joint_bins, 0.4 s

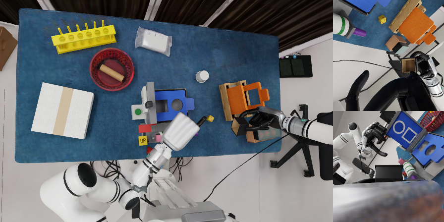R joints 36 -50 48 -82 130 50 -135, 352 -222 231, -20 97 -17, 58 -3 -82, 45, tips -13 93 124, -29 130 147, -26 72 85, -38 80 64, -56 81 57. L joints -60 -94 3 -111 66 89 31, 341 -29 236, -9 -84 -54, 70 -44 56, 71, tips 29 84 125, 48 147 139, 41 79 83, 54 82 67, 68 86 54. Camera 348 258 949, 6 -25 -97, 0 -97 25

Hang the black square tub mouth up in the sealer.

120 109 134 129 143 126 128 60 128 128 128 128 128 128 128 128 128 128 128 128 128 128 128 131 125 116 128 119 123 105 203 128 128 128 128 128 128 128 128 128 128 128 128 128 128 128
